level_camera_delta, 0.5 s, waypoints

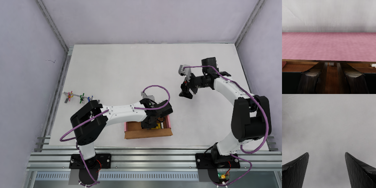R 184 846 511, -73 62 27, 34 0 94, 65. L -1 912 339, -7 93 36, 100 4 7, 15. Camera 946, -3 87 50, 100 4 0

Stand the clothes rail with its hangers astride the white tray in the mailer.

R500499500500500499501 L501464500500499498501
